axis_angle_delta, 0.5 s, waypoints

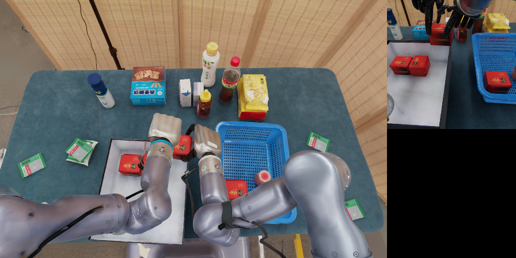R 442 -40 177, 22 73 -65, 96 -29 0, 69, tips -23 80 127, -36 137 136, -34 80 85, -48 80 71, -62 79 58. L 454 5 191, -3 -1 -100, 95 -30 -2, 84, tips -5 74 136, 7 145 142, 19 78 94, 34 77 79, 51 79 68. Camera 199 -22 831, 41 -7 -91, -12 -99 2

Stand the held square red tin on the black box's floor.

right position: 0.5 1.6 0.2; rotation: 0.75 -0.53 0.40 0.7; gripper: 2.4; thumb: 0.0 0.0 0.0; index: 0.0 0.0 0.0
left position: -0.2 -0.6 -1.2; rotation: 0.54 -0.44 0.72 0.1; gripper: 8.9; thumb: 0.0 0.0 0.0; index: 0.0 0.0 0.0
